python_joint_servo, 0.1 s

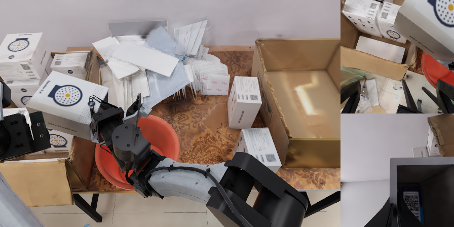R joints 55 107 61 56 20 96, 357 236 288, 81 56 16, 4 22 -97, 5. L joints 47 78 103 -88 14 25, 211 342 339, 48 17 -86, 34 -94 0, 98. Camera -9 51 720, 60 -1 -80, -1 -100 0
right.servo_j([0.959, 1.865, 1.059, 0.977, 0.350, 1.671])
right.gripper.move(0.005)
left.servo_j([0.829, 1.360, 1.805, -1.537, 0.239, 0.429])
left.gripper.move(0.098)

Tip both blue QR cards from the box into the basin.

right.servo_j([0.956, 1.933, 0.994, 1.305, 0.338, 1.867])
right.gripper.move(0.000)
